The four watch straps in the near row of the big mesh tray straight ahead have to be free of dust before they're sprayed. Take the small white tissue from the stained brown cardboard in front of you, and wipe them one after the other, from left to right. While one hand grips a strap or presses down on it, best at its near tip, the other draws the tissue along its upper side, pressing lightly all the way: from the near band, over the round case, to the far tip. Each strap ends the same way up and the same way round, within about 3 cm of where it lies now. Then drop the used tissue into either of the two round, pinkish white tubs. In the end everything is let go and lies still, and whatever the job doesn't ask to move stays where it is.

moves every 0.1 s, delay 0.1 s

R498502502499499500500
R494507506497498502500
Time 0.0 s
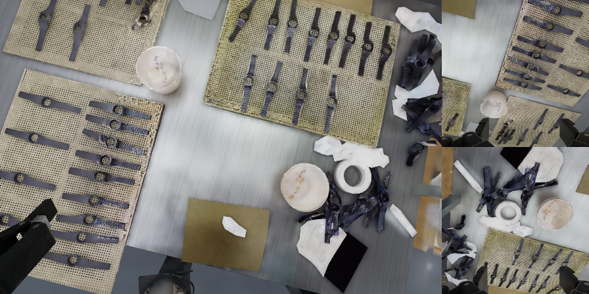C584 R608572213497587549400501493088 L436570239494586550400498490087

R485517514493495503500
R475528523488491505500
R461541531482488506500
R445555537477484505500
R427569541472481504500
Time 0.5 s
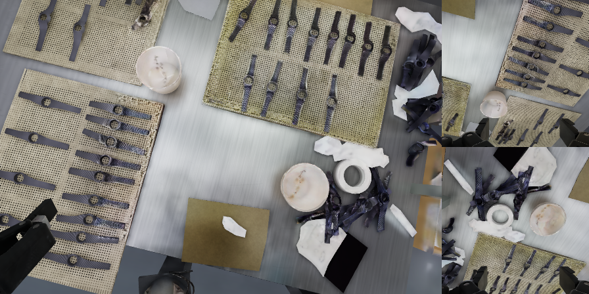C584 R602578218491591541401496487088 L436570239494586550400498490087

R408584540469478501500
R424568530475482499500
R410578524474481496500
R398588515473479492500
R416572510478483493500
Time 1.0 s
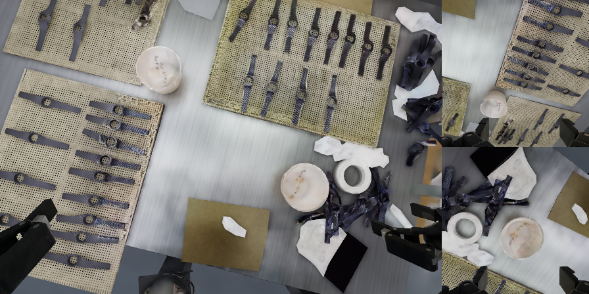C584 R579599229484598511405488470088 L436570239494586550400498490087

R401585501476480489500
R391595489476477485500
R411577487481481487500
R402588475481479484500
R399593463482478482500
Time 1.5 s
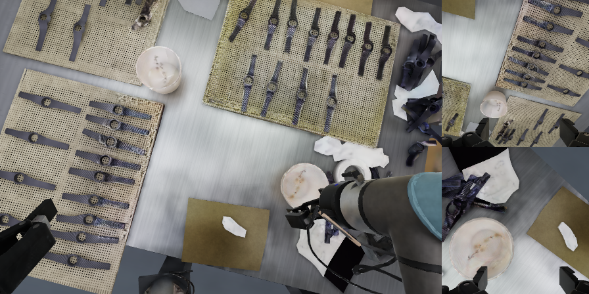C584 R550624229495599484412489454088 L436570239494586550400498490087

R420575468487482485500
R418580458487481483500
R423579452489481483500
R427579448490481482500
R436571450492482484500
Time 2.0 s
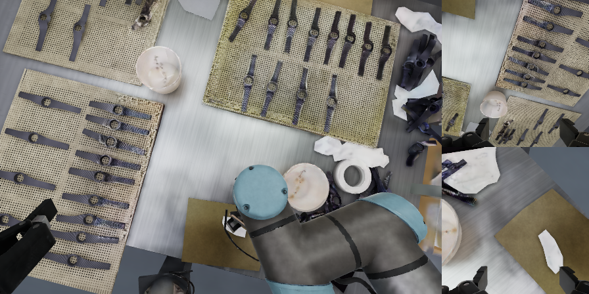C584 R524649218516594471422494438088 L436570239494586550400498490087

R452556459495486487500
R469537472497491491500
R482522483498494495500
R491511492499497497500
R495506496
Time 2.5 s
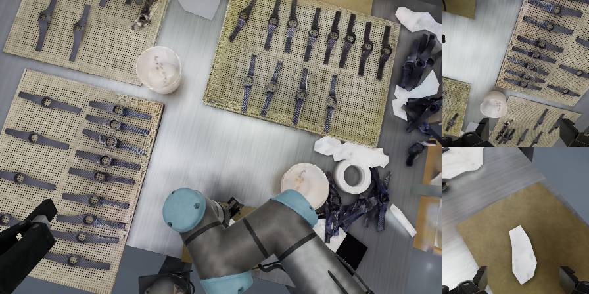C584 R511664207532589469430500428088 L436570239494586550400498490087

R498503498
R499502499
hold
hold
hold
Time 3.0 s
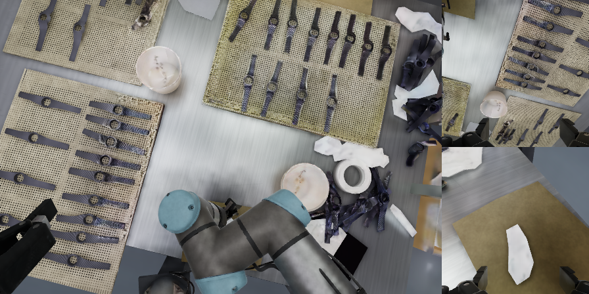C584 R510665207533589468431500428088 L436570239494586550400498490087

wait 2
R503500498498500498460
R506501495495499495460
R507501495495499495460
R508502494493499493490
R508503493492499492460
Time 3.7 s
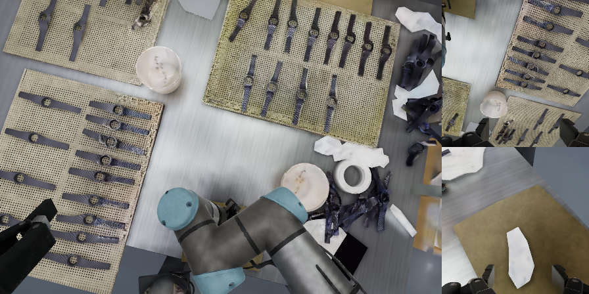C584 R511665206536587466431500427065 L436570239494586550400498490087

R506503494493499492463
R506504494493498492473
R505504495493498491473
R504504496493498492486
R503505497493499492500
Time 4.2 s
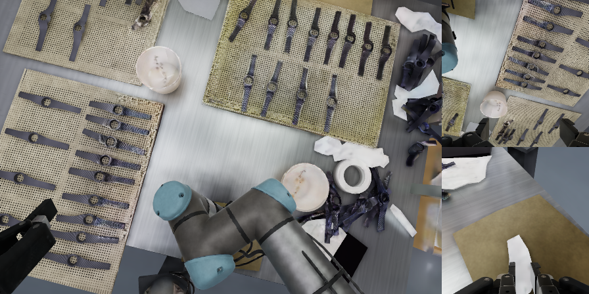C584 R513666204543581460432500426021 L436570239494586550400498490087

R503505497493499493500
R502506498493499493500
R502505498495499494500
R501505499496499496500
R500505499498499497500
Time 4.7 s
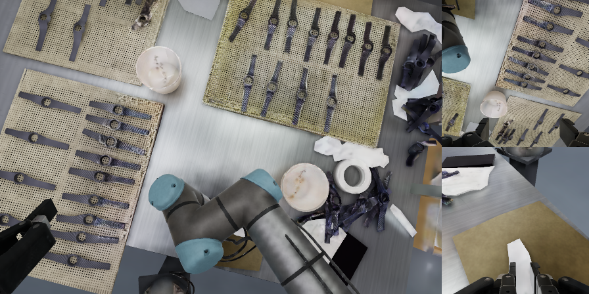C584 R514668203549575455433500426020 L436570239494586550400498490087

R500505500
R500504500
R500504500
R500504500
R500504500
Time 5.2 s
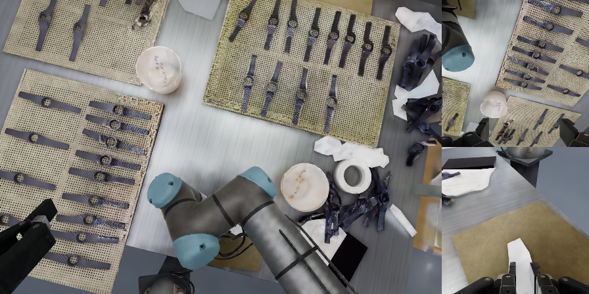C584 R514669203551573455434500425020 L436570239494586550400498490087

R500504500
R500504499
R500504499
R500505499
R500504499
